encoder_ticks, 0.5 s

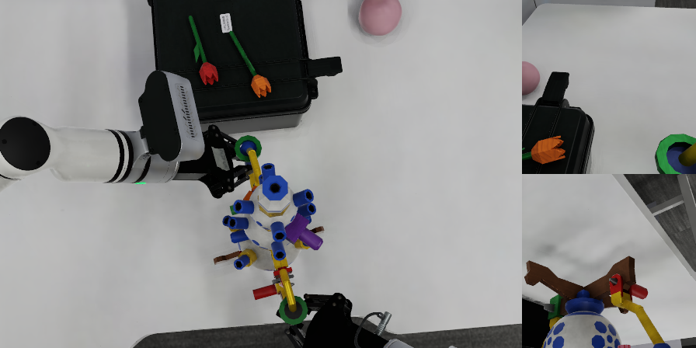R joints -31 108 -132 -104 72 29 98, 210 -12 157, 47 71 -51, -84 54 -3, 14. L joints -49 -95 133 48 -114 -47 82, 405 36 151, 15 -69 -71, -98 -21 0, 14. Camera 160 27 977, 27 -1 -96, -5 -100 0
1692,3278,545,867,2865,2378,3168,14,1492,968,3557,2599,746,1514,2980,14

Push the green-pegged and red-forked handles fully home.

1710,3287,539,926,2947,2356,3083,0,1493,933,3542,2535,734,1511,3036,0
